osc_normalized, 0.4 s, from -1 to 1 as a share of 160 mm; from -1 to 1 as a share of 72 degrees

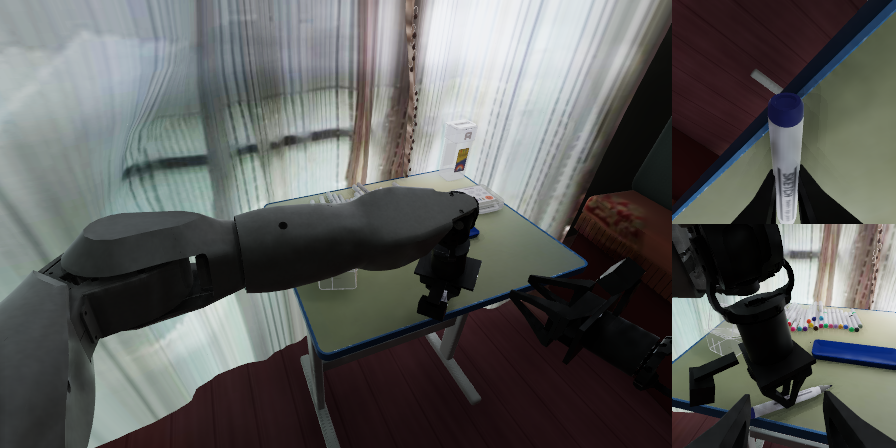R 486 -220 157, 82 56 -9, 57 -82 0, 45. L 591 -149 28, 13 -16 -98, 49 87 -7, 13. Base. Camera 154 61 536, 80 0 -60, 0 -100 -1

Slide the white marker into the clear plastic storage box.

[0.000, 0.000, 0.000, 0.000, 0.000, 0.000, 0.01, 0.009, 0.087, 0.394, -0.090, 0.264, 0.183, 1.00, 0.000, 0.000, 0.000]
